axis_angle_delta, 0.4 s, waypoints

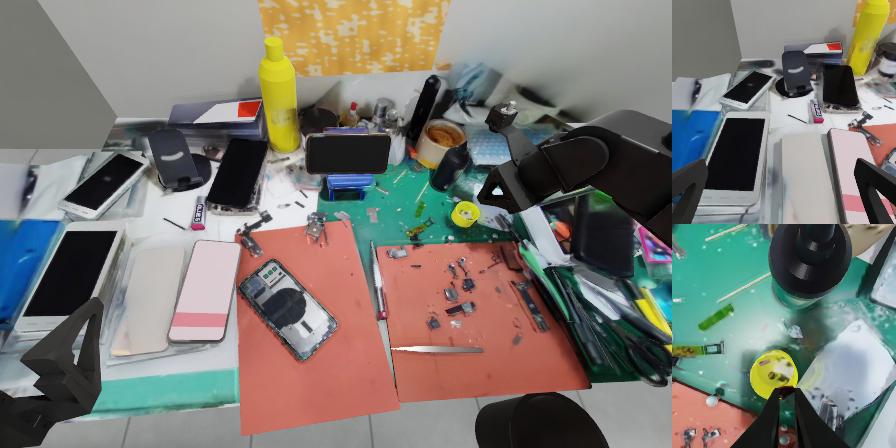R 626 -288 67, 31 14 -94, 44 -90 1, 10. L 441 242 148, 94 2 -35, 2 -100 0, 99. Camera 364 -4 422, 52 -9 -85, -6 -100 7

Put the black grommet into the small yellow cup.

right position: 0.0 0.9 -0.2; rotation: 0.75 0.17 0.64 0.8; gripper: 0.4
